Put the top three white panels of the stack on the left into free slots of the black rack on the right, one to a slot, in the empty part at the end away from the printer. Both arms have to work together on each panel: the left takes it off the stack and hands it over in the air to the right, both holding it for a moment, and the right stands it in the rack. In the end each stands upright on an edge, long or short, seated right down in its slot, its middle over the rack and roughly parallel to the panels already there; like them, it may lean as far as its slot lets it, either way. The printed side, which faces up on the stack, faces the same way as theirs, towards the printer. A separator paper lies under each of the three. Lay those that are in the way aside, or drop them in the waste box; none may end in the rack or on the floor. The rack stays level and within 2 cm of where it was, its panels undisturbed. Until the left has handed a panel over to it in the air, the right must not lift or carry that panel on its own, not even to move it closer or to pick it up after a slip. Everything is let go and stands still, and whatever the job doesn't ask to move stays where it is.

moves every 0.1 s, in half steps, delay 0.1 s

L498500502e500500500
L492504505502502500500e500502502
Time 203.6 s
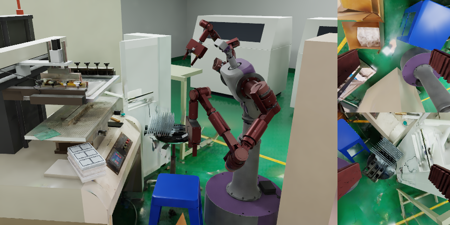C519 R544595822445583495446469579092e631574890 L530670599499600500489500599092e577652550

L481506507504506504500e500502502
L471506510506510506500e500504502
L461508511508512507500e498502504
L451508513507514511500e498502504
L443508512507518515500e498502504
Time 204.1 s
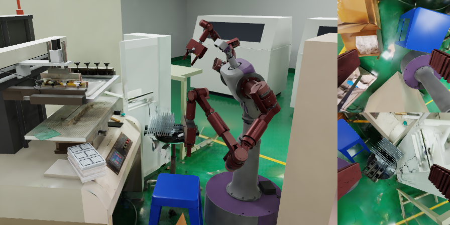C519 R544595822445583495446469579092e631574890 L521670601491599505500495600092e577652550

L435506511505522516500e496502506
L427506509503522516500e494502506
L419504506503524520500e494502506
L416502504500526524500e496502506
L412502500496528524500e496502506
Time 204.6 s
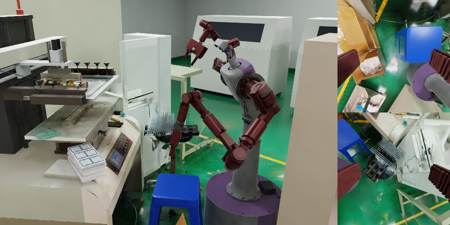C519 R544595822445583495446469579092e631574890 L499670603473596510526497597092e575652552

L406500495494528526500e494502506
L404496491490528527500e496502506
L405494487486530529500e495504508
L405492483482532529500e495504508
L407490477480530529500e496502506
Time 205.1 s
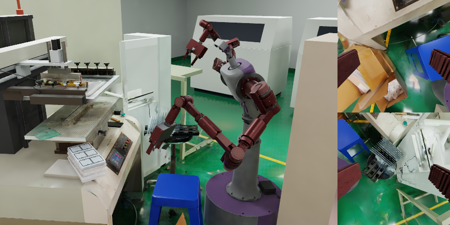C519 R544595822445583495446469579092e631574890 L473668600451587510552520583092e574653553

L412488474476530528500e498504506
L416484474472530528500e495504508
L420484474470528526500e495502508
L426482473470526524500e496502506
L432482473468524522500e496502506
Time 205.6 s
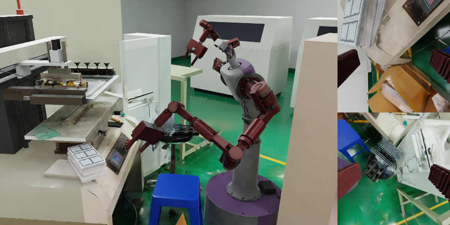C519 R544595822445583495446469579092e631574890 L450662593431572504562556555092e572653555

L438482473466524522500e496502506
L446484476469522520500e498504504
L451484478471518516500e498502506
L457486481473516514500e496502506
L465490483475514512500e498502504
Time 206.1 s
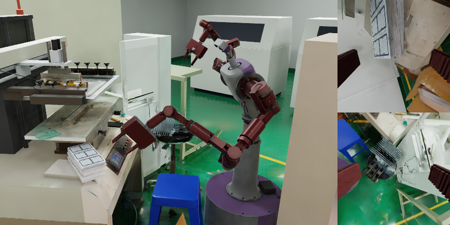C519 R544595822445583495446469579092e631574890 L435655587419559499557579520092e571653556

L473494486477512508500e498502504
L479496490483508507500e498502504
L484498493490506505500e500502502
L492502495494504502500e500502502
L498506498e500502502
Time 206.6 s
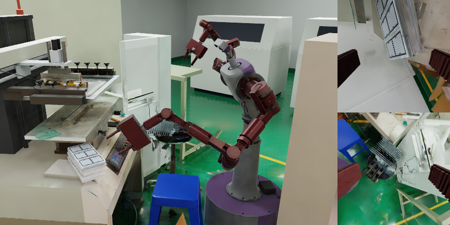C519 R544595822445583495446469579092e631574890 L430652584415553497553585502092e571653556

L500508500
L500508500
L500508498
L500506500
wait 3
L490514497500500498500e491500507
L466546496501500490500e474498522
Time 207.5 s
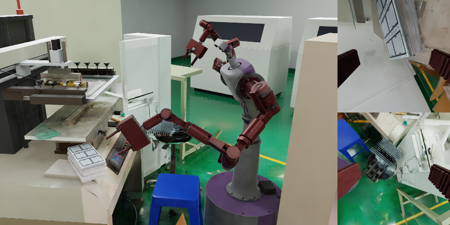C519 R544595822445583495446469579092e631574890 L429654584415553497553585502092e569653558

L446578496501500482500e455494541
L442590498501498480500e450492549
L452584501501498482500e455490545
L470556500501500488500e472494532
L488520501e489498513
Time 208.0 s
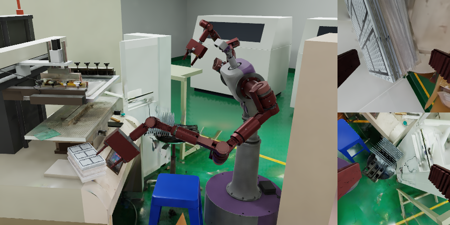C519 R544595822445583495446469579092e631574890 L416675583425566497566575503092e561652566

L498502502
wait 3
L500502500
L500504500
L500506500
L500506500
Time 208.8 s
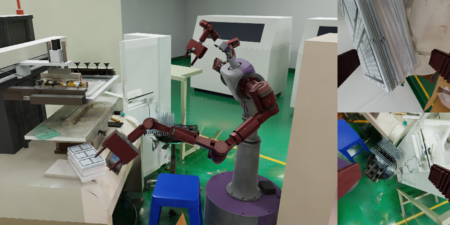C519 R544595822445583495446469579092e631574890 L416674583425566497566575504092e559652568

L500506500
L500506500
L500506502
L500504500
L500504500
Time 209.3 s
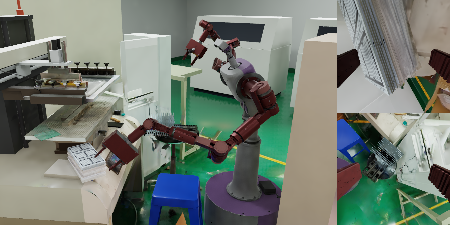C519 R544595822445583495446469579092e631574890 L416675584425566497566575503092e560652568

L500506500
L500506500
L500506500
L500504500
L500504500
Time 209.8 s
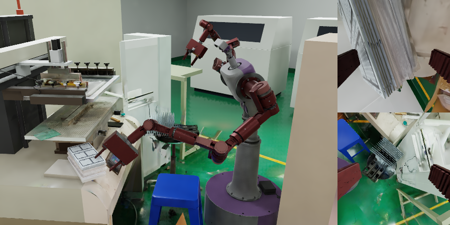C519 R544595822445583495446469579092e631574890 L416676583425566497566575503092e560652568

L500504500
L500506500
L500506502
L500506502
L500506500
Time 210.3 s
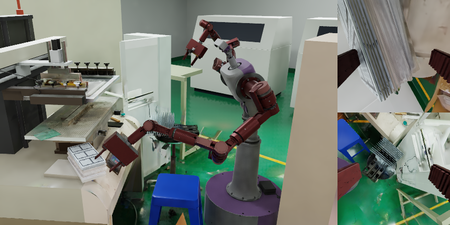C519 R544595822445583495446469579092e631574890 L415677584424565498565576503092e560653568

L500506500
L500500500
L500500500
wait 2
L500506500
L500510500
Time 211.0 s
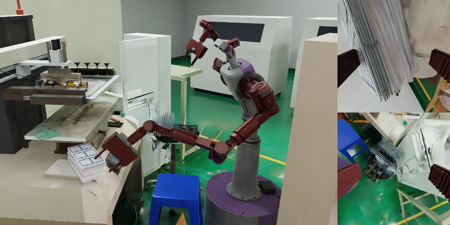C519 R544595822445583495446469579092e631574890 L415677583424565497565576503092e561653568

L511506493
L521502487
L525504488
L525504484
L519502485
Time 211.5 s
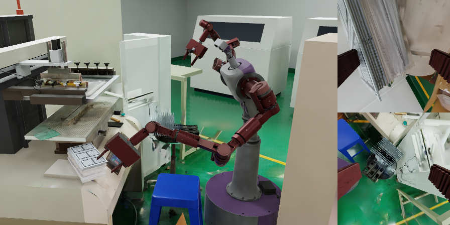C519 R544595822445583495446469579092e631574890 L419678582424565498564576503092e564655565

L519502485
L523504486
L525504484
L523502486
L519502487
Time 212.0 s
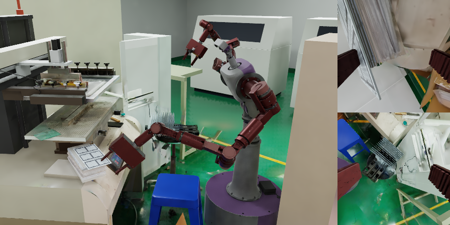C519 R544595822445583495446469579092e631574890 L425678578424565498565576503092e570657561

L507496488499500516500
L497486490498500532500
L495484492497500538500
L495490490497500538500
L495488490497500536500
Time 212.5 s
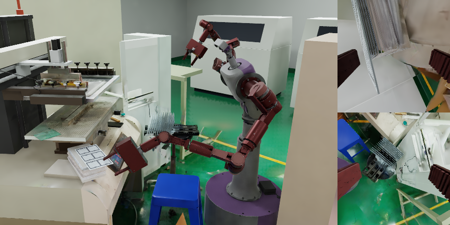C519 R544595822445583495446469579092e631574890 L425675575410543496543590502092e581666561

L497488490497500536500
L496490494495500536500
L494486494497500536500
L495484492497500538500
L494486500497502536500
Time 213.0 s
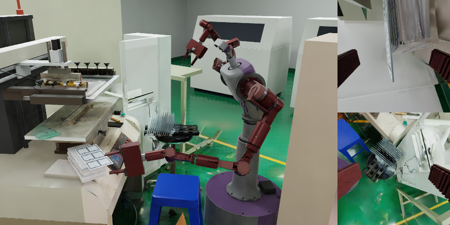C519 R544595822445583495446469579092e631574890 L424669572400508496508600499092e589679573

L498492498501500520500
L500504504
hold
hold
hold
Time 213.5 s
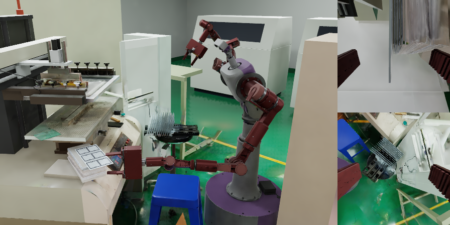C519 R544595822445583495446469579092e631574890 L423670573400500496500600501092e590686586

L500496500500500500460
L500492500500500500460
L500494502500500500460
L500498500500500500460
L500500500500500500460
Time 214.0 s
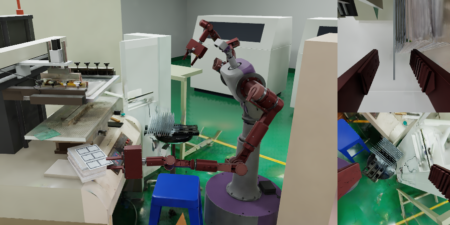C519 R544595822445583495446469579092e631574890 L424669572400500496500600500024e590686584

L500500500500500500476
hold
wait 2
L530472494498500496499
L561444488497500490499
L575444485495500486499
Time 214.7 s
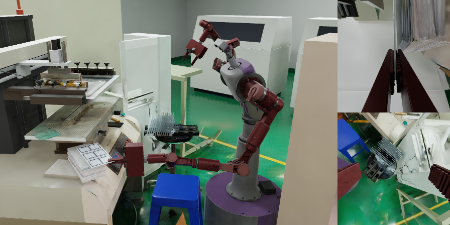C519 R544595822445583495446469579092e631574890 L430662571400503496503600499001e595682575

L582450478495500484499
L580446482497500482499
L579442486497500482499
L567440515503498484499
L553440544507496484499
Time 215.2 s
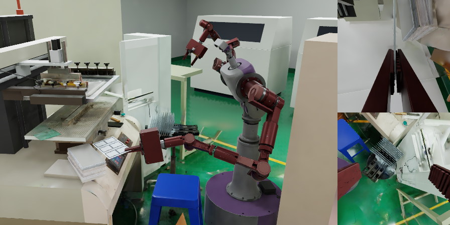C519 R544595822445583495446469579092e631574890 L450647569402519494520598498001e604668550

L539442567513498487499
L531446574515498487499
L528446578515498487499
L528444578515498489499
L528444578515498489499
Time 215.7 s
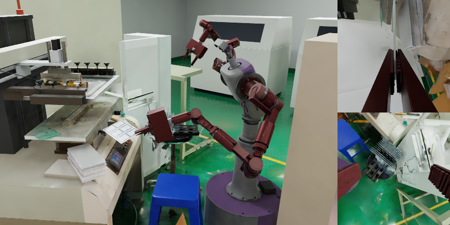C519 R544595822445583495446469579092e631574890 L460632589405532496531594512001e591662551

L530442578515498489499
L530442578515496489499
L528444578515496489499
L528444582515498489499
L530442582515498489499
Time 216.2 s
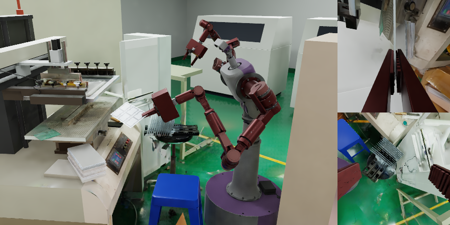C519 R544595822445583495446469579092e631574890 L468618610410543498541587526001e567656564

L530442580513498489499e406456581
L530442580513498489499e411452590
L528442580515498487499
L530442582515500487499
L519466547508500495499
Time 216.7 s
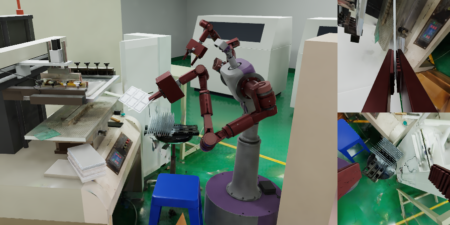C519 R544595822445583495446469579092e631574890 L476604632416554503551577538001e547644582

L505490516
hold
hold
hold
R496494502e500492498
R482476503506500504500e501472490
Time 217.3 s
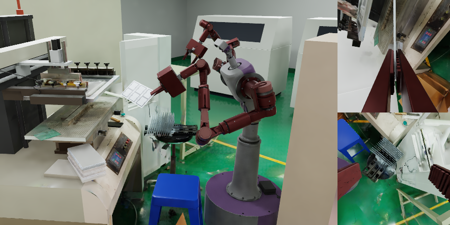C519 R544594822445583495446469579092e631571888 L477602634415553504551577538001e543640587

R462454501511500509500e500442478
R442432496517498511500e493416463
R423412486523494514500e482392449
R402400467529490516500e465378433
R384396440537484519500e442368414
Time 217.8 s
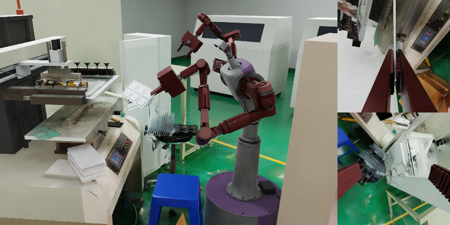C519 R526574819436576507448450569092e625550876 L477602634415553504551577538001e543640587

R366400404541476517500e417368396
R353416363541468515500e388376378
R347436319541460515500e369396362
R348470275539452511500e349422347
R358512241538448507500e335452338
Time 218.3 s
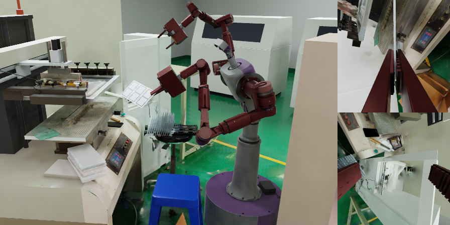C519 R487553778421561508442423525092e598524845 L477602634415553504551577538001e543640587

R384544217532444506500e338484332
R413582207526442502500e343516334
R445606209518442499500e359542342
R476618226512446497500e378562351
R504618254506452494500e399572366
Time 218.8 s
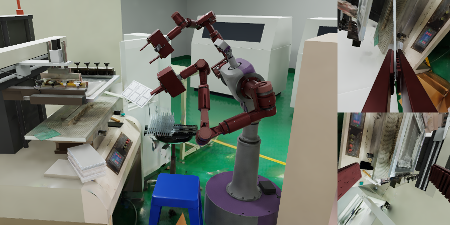C519 R466573703423560479445420477092e561525805 L477602634415553504551577538001e543640587

R523608289502460494500e424572386
R534592332502468494500e444566408
R533568378500476494500e465552433
R521540431498486496500e480530465
R508514476e493510487
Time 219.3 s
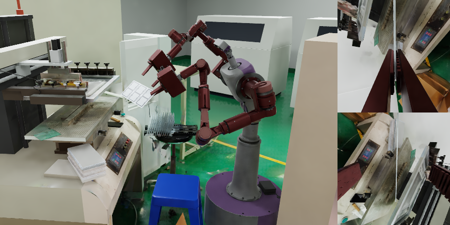C519 R473594663434563459450423461092e545539781 L477602634415553504551577538001e543640587

R500504496
hold
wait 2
R477514486e491516481
R437546459e474552448
R431556457e472560444
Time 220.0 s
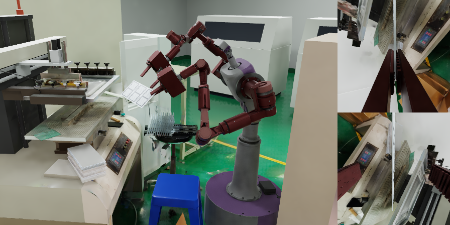C519 R466596659434563458450422462092e543543778 L477602634415553504551577538001e543640587

R470534478e488530471
R496512494
hold
hold
hold
R500500500500500500460
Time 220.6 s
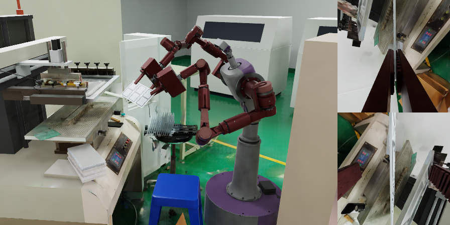C519 R462602655434563459450423461092e540549772 L477602634415553504551577538001e543640587

R500498502500500500460
R500498500500500500460
R500500500500500500460
R500500500500500500461
R500500500500500500476
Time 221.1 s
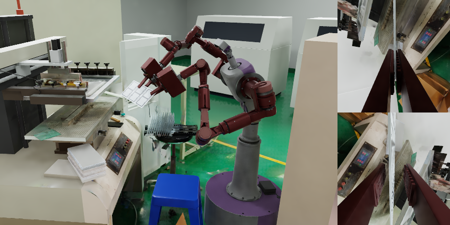C519 R462602655434563459450423461002e540549772 L477601634415553504550577540001e543640587

hold
hold
hold
L500500500500500500540
L500500498500500500540
L500500500500500500540
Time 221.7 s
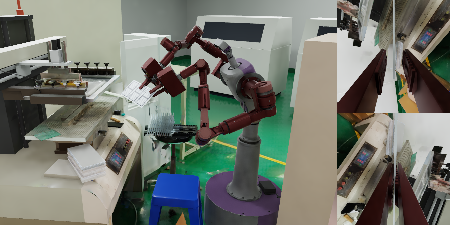C519 R462602655434563459450423461002e540549772 L477601634415553504550577539040e543640587

L500500500500500500540
L500500500500500500537
L500500500500500500516
hold
hold
